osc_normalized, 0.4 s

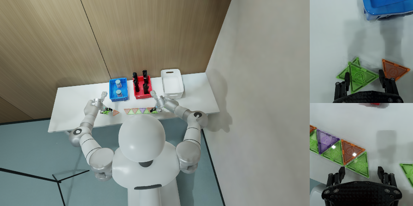R 557 -89 47, 26 17 -95, 37 -93 -7, 70. L 596 360 37, 30 -5 -95, -10 -100 2, 59. Camera -185 -44 1385, 52 -3 -85, -8 -100 -2

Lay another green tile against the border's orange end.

[0.000, -0.300, 0.036, -0.035, -0.005, -0.161, -1.00, -0.044, -0.230, 0.018, -0.025, 0.016, -0.191, -0.53]
